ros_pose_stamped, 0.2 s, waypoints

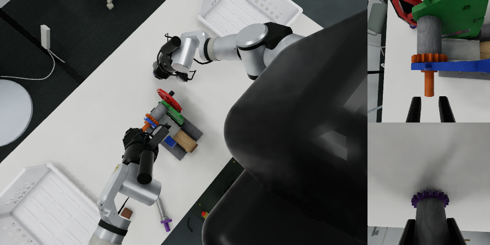R 528 -156 49, 44 17 -88, -37 93 0, 44. L 345 107 183, 47 -41 -78, -86 -2 -51, 25. Camera 170 86 932, 13 -14 -98, -75 -66 0
right_pose: {position: {x: 0.5283, y: -0.1556, z: 0.0489}, orientation: {x: -0.180, y: 0.953, z: 0.046, w: 0.241}}
right_gripper: {position: 0.0438}
left_pose: {position: {x: 0.3452, y: 0.1068, z: 0.1833}, orientation: {x: -0.634, y: 0.699, z: -0.327, w: 0.038}}
left_gripper: {position: 0.0246}

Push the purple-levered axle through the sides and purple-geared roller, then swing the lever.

right_pose: {position: {x: 0.5296, y: -0.1555, z: 0.0725}, orientation: {x: -0.179, y: 0.952, z: 0.048, w: 0.243}}
right_gripper: {position: 0.0000}
left_pose: {position: {x: 0.3451, y: 0.1060, z: 0.1836}, orientation: {x: -0.634, y: 0.700, z: -0.327, w: 0.038}}
left_gripper: {position: 0.0244}
